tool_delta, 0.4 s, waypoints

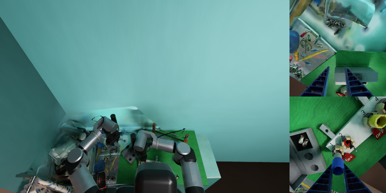R -54 1101 413, -1 100 0, 59 1 -81, 22. L -257 1058 520, -3 100 2, 64 0 77, 32. Camera 1267, -1 71 71, 100 2 0

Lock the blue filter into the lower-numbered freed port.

R500499508499503500478 L500500500500500500501
